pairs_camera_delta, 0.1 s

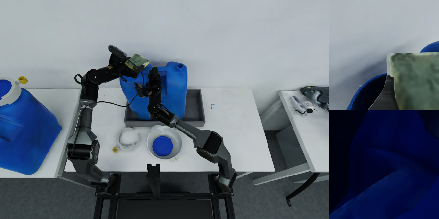R -45 -184 831, -2 -86 52, -15 -51 -85, 18. L -131 -210 780, 62 -45 65, 76 54 -35, 72. Camera 996, 2 -51 -86

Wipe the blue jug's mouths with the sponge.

R: position x=-2 y=+0 z=-2 rotation rx=-0.5 ry=+0.0 rz=-0.8 grip=-7 | L: position x=+19 y=-1 z=+10 rotation rx=-2.5 ry=-1.6 rz=+3.2 grip=-11
